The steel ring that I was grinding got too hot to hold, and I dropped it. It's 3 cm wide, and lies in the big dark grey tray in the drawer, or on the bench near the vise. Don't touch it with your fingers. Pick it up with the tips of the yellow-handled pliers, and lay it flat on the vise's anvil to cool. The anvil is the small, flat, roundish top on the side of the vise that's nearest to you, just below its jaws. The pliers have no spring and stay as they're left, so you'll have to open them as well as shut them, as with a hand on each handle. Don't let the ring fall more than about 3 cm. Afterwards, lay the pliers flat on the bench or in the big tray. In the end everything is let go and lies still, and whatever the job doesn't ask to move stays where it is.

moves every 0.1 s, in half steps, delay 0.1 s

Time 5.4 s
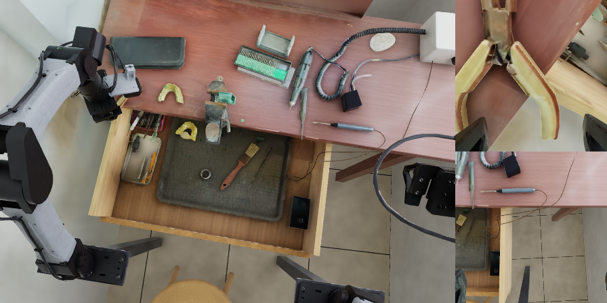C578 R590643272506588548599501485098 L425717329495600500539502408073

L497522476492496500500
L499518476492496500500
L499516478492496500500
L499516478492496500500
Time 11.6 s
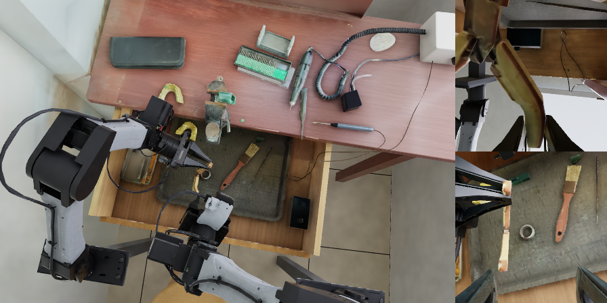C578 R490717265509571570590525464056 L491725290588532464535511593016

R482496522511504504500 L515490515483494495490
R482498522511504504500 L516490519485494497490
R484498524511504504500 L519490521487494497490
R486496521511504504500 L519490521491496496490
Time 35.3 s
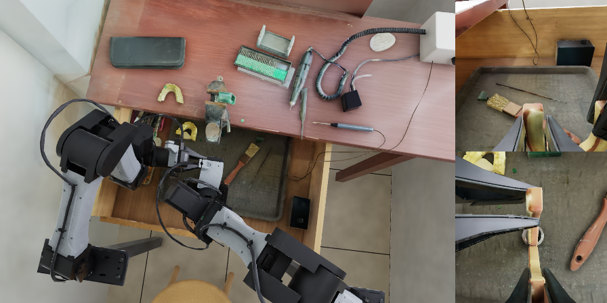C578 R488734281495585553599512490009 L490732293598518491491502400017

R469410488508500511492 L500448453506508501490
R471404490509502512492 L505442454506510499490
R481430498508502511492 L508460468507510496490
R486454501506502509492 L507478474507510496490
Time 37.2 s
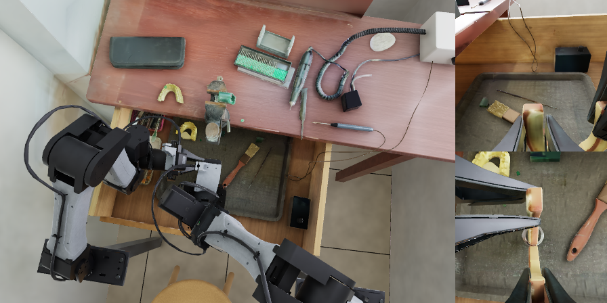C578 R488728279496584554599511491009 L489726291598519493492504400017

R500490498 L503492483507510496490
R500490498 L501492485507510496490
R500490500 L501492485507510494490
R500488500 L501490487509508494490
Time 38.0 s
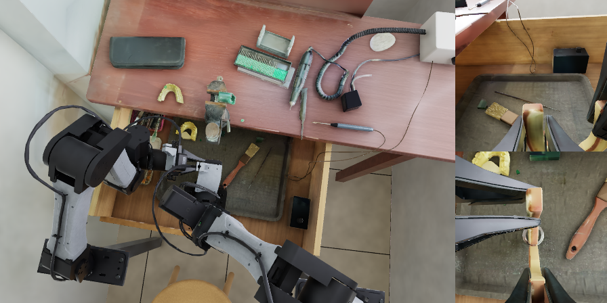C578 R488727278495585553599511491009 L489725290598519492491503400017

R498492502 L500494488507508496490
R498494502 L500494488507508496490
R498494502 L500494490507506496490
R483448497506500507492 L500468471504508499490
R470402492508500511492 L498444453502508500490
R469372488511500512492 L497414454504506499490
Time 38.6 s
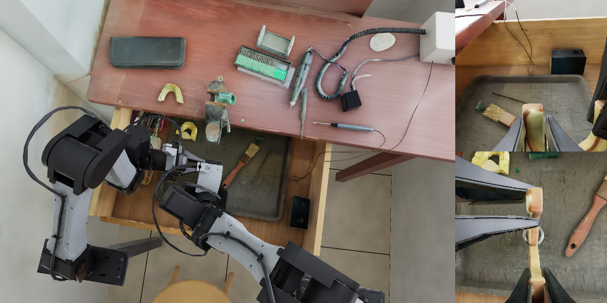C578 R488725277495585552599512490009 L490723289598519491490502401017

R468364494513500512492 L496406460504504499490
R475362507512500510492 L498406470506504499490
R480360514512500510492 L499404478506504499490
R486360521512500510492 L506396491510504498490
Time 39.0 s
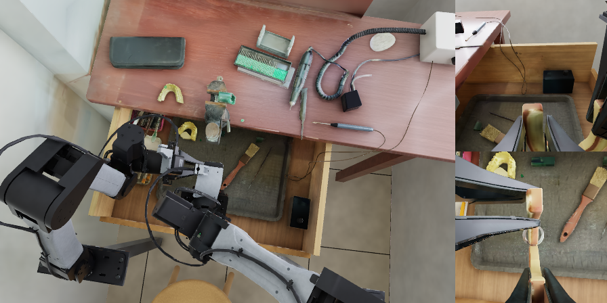C578 R488706273495586551599512490009 L490704285598518489489502401017

R491358524512500510492 L510386500514502497490
R494358532514500507492 L511386504513504495490
R493360536514500507492 L510388508513502495490
R492374542511500506492 L506390517513502495490
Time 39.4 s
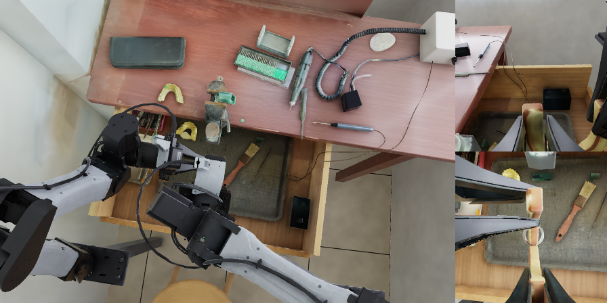C578 R490690274495586551599512489009 L491688286598519489489502401017

R491388547509498502492 L501392524513502495490
R494390552509498502492 L504392530513502495490
R493390557509498504492 L504394530513502495490
R494408569507498503492 L507422543509502496490
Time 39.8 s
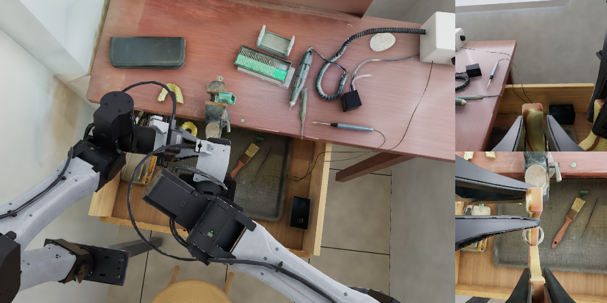C578 R493670279495585552599512489009 L494668291598518489488503401017

R492428577507498503492 L507452554506502499490
R488454570505498503492 L504480548
R486478568505498505492 L502504547
R483490567508498507492 L501518543
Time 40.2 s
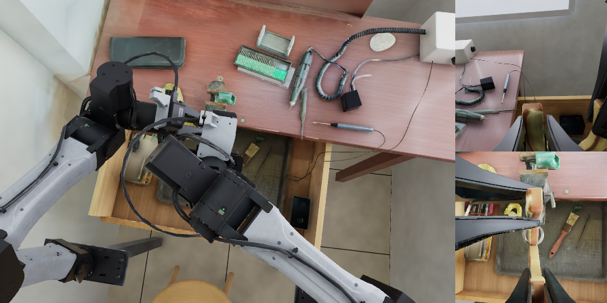C578 R495661288496585552599512489009 L497659299598518489488504401017

R481494567508498507492 L500522541
R477492556508496507492 L496520531
R477496546507496505492 L494518522
R477502537507498505492 L495520515
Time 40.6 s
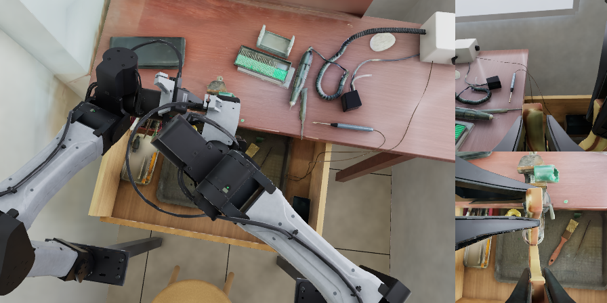C578 R496663293496586552599512489009 L498661305598518489488504401017

R479506535505498503492 L495520513
R480510533 L495522513
R480514531 L494522511
R480518531502498502492 L494522511506502499490
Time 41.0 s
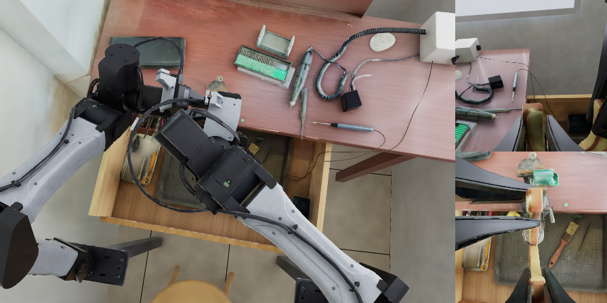C578 R497664295496585552599512489009 L498661307598518489488504401017

R481520528 L494522511506502499490
R481516526 L493520508
R481512524 L493516506506502499490
R480510523 L493514504506502499490
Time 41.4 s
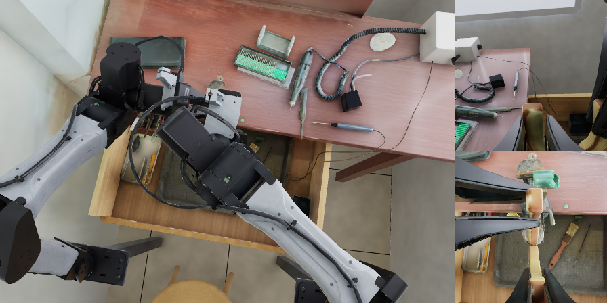C578 R497665296496586552599512489009 L498662307598518489488504401017

R480510523 L493514504506502499490
R480510523 L493514504506502499490
R480510523 L493514504506502499490
R481508518 L496512501506502499490
R484506513 L499510496
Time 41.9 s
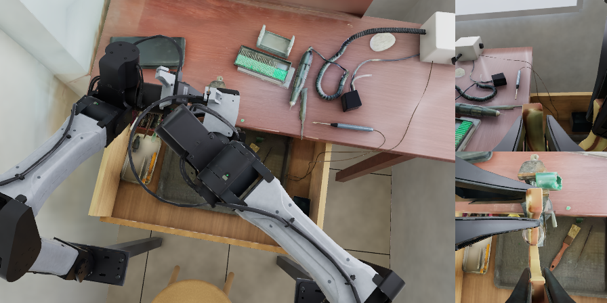C578 R496665297495585552599512489009 L497663309598518490489505401017

R490502510 L499506496
R491502506 L501506494
R493502504 L502506491
R495502503 L504506489
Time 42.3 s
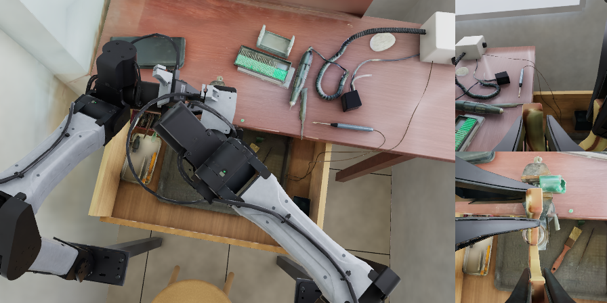C578 R495666299495585552599512490009 L496664310598518491490505401017

R496500501 L506506489
R496500501 L506504489
R497494495505500503492 L508524478498506502490
R498486490506500507492 L512544467493506504490
R498488490505500505492 L512542469493506504490
R499492486505500505492 L513544467493506504490
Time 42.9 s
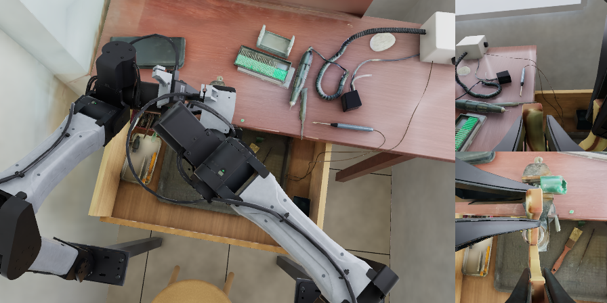C578 R495667299495585552599511491009 L496665310598518492491506401017

R499492486508500507492 L513546467493508504490
R499496484506502507492 L515548466493508504490
R501490484508500507492 L515544464493510504490
R501488484508500507492 L515540464492510502490
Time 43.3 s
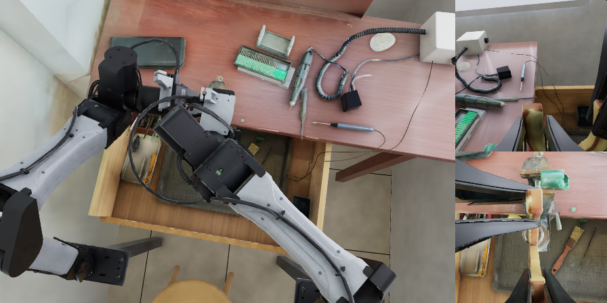C578 R494671299495585552599511490009 L496668310598519493492506401017

R501488484508500507492 L517540464492510502490
R501488484506500507492 L517540462492510502490
R501488484506500507492 L515540462492510502490
R501486484506500507492 L515538462490510502490
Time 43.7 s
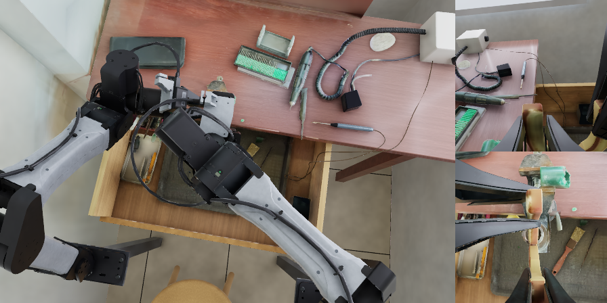C578 R494673299496585553599511491009 L496671310598518494492507401017

R500484482504500507492 L517538462489510504490
R501490484501500506492 L515532464489510504490
R501494485499502506492 L514528469490510502490
R501498487 L513522473492510502490
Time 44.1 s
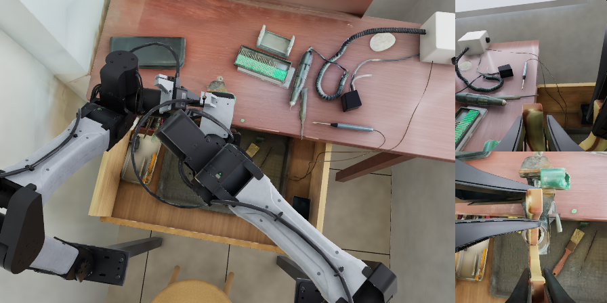C578 R494673299496584554599511491009 L496671310598518494492509401017

R502502489499502504492 L512518477494510501490
R502508491496502503492 L510514480496510501490
R502508491 L510514481496510499490
R502508491 L510514480496508499490
R502508491 L510514480496508499490
R502508491 L510514480496508501490
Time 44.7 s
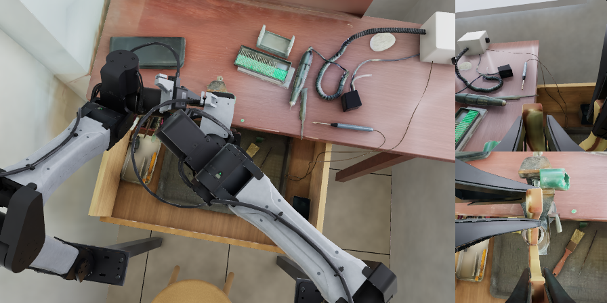C578 R495673299496584554599511491009 L496671311598518494492508401017

R502508489 L510514478496508501490
R502508489 L510514478496508501490
R502508489 L510514478496508501490
R502508489 L510514480496508501490
R502508489 L510514478496508501490
R501488484499500506492 L511512465494510501490
R499472478502500508492 L513510454492510502490
R499462474504500509492 L514510448491510504490
R499460474504500509492 L514510448491510504490
R501470473504500507492 L516510448492510502490
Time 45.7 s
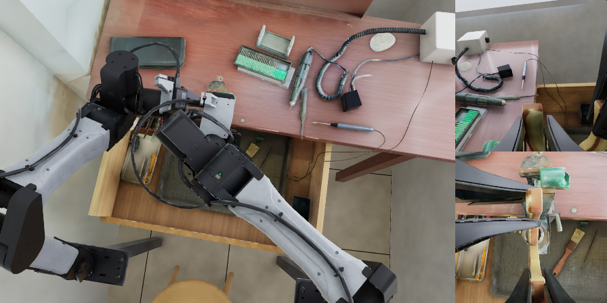C578 R494673299496584554599511490009 L496671310598518494492508401017

R503480477504500507492 L518514451494510501490
R505484476503500505492 L518514451496510501490
R504484479503500505492 L517514456494510501490
R502482481503500505492 L515514456494510501490
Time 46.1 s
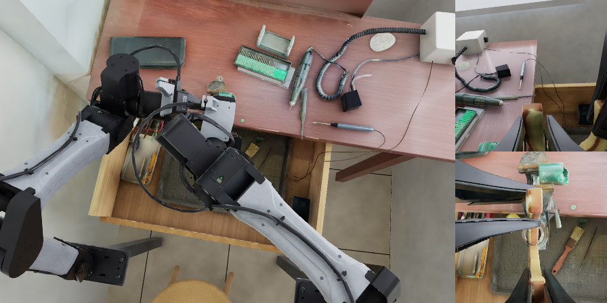C578 R495673297495584554599511490009 L496671309598518494492508401017

R501488484 L515514462494510501490
R501494487501500504492 L514514469494510499490
R504500489 L513514473496510499490
R504504491498500502492 L512514477496510499490
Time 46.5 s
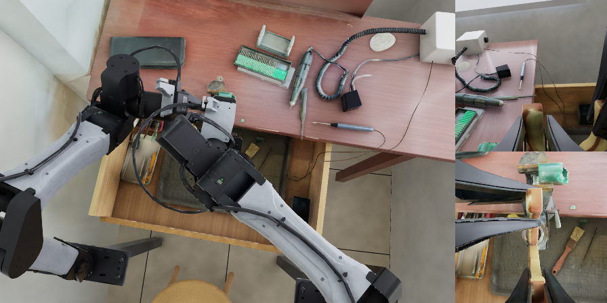C578 R495673297496584554599511491009 L496671309598518494492509401017

R504508491496500501492 L510514480496510499490
R504506491 L510512480494510499490
R502506489 L510512480494510499490
R502506489 L510512478496510499490
R502506489 L510512478496510499490
R502506489 L510512478494508501490
R502506489 L510514478494508501490
R502506489 L510512478496508499490
R502506491 L510512478496508499490
R500494482505500503492 L510516481486508501490
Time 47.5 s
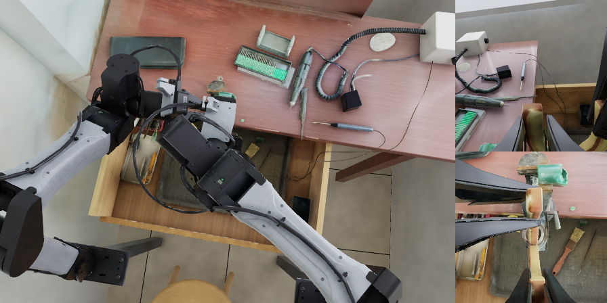C578 R495673298496584555599511490009 L497671309598518494492509401017

R497482474511502506492 L509518484478506503490
R497480474511502504492 L509516486478506503490
R497480476513502501492 L506518491472504504490
R497482476516502501492 L506518499468502505490
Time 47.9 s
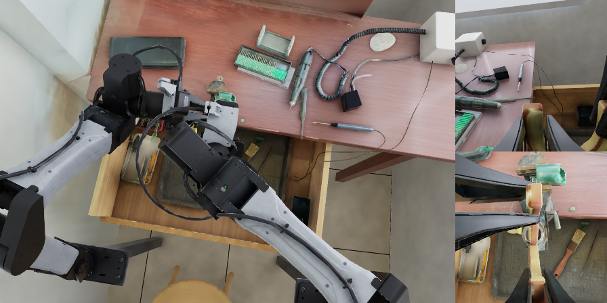C578 R496674296495581558598514489009 L497671308598517491490507401017

R495482477520502500492 L505518503464500505490
R495482475522502497492 L503520505462496506490
R493482475524502497492 L502520508462494506490
R493482477524502497492 L502520508460494506490
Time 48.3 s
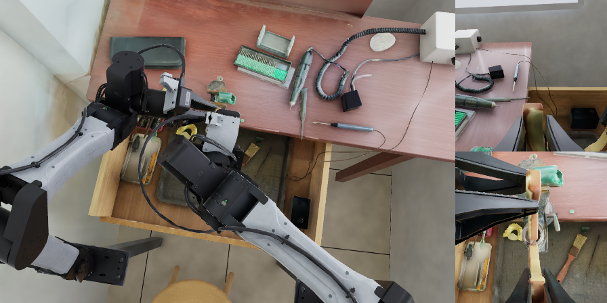C578 R496675294496576565598515488009 L498672309598517489489499401017

R494480483518500496492 L501518506467496507490
R495478487512500498492 L501516504475496505490
R495480495509498496492 L499510506480496504490
R494482501507498494492 L498508509482496504490
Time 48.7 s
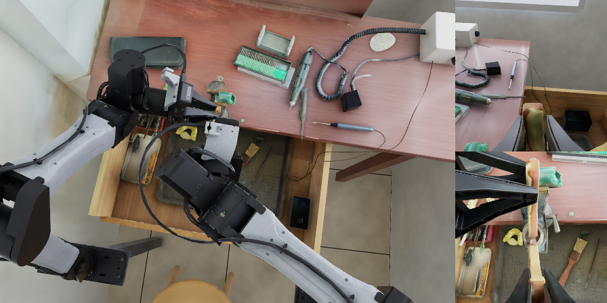C578 R495675293497573568598515488009 L498672310598517489490493401017

R493484506507498494492 L499504513484496503490
R492488512505498493492 L499500513486498503490
R490490512504496491492 L499498513488498502490
R488488511504496491492 L498498511490498502490
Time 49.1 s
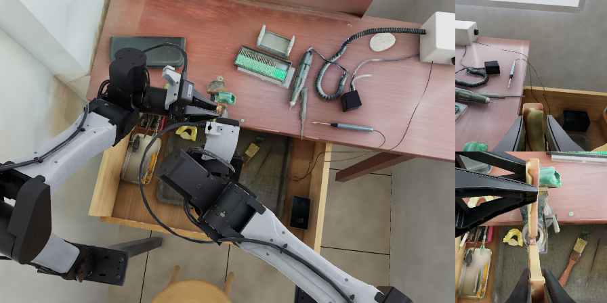C578 R496675293498573568598515487009 L498672310598518488490490401017

R488490509504496491492 L498498509492496502490
R488490509505496493492 L497500507492496502490
R489490506504494491492 L497500507490496502490
R489490506504494491492 L497500507490496502490
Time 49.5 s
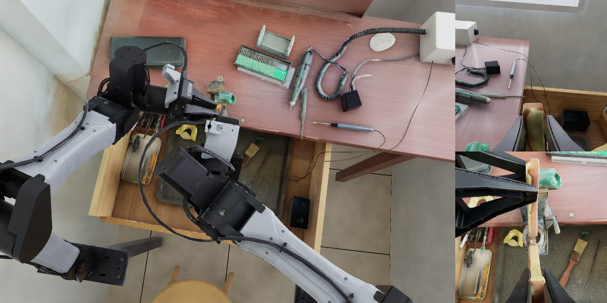C578 R495675294498573568598515487009 L498672311598518488490490401017

R491492506505496493492 L501500506490496502490
R495492503505496493492 L503502504492498502490
R498494502503498495492 L500504502494498501490
R498496502503498495492 L502504500
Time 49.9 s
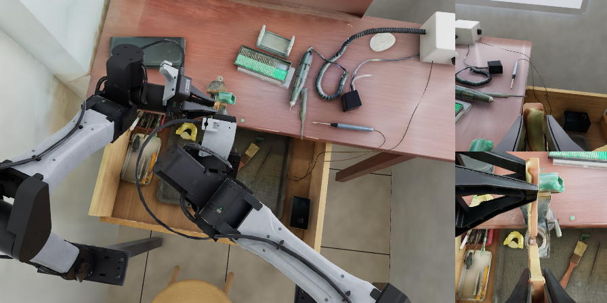C578 R495674295499573569598514488009 L497672312598517489491488401017

L502506500
L502504498
R500496500 L501504496
R500494500 L501504496
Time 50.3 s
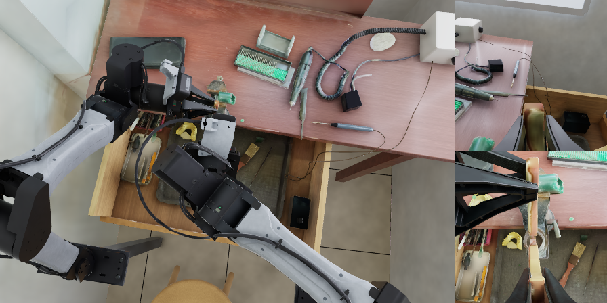C578 R495674295499573569598513488009 L497672312598518490492487401017

R500496500 L501504496
R500496498 L501504496
L501504496
R500486498 L502486491
R502476498502500502492 L503470487504502499490
R502466498 L507462486
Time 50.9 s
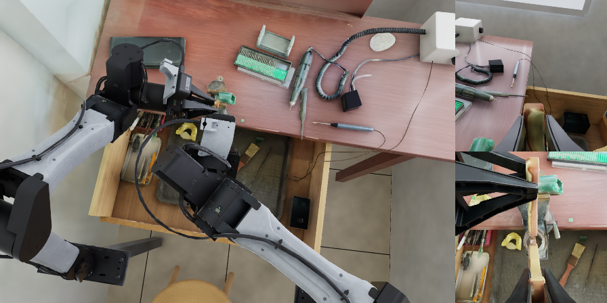C578 R495674295499572569599512488009 L497671312598518490492486401017

R504460497503500504492 L509458486506502499490
R504460499 L511458485506502499490
R504460499 L511458485
R504460499 L513456485
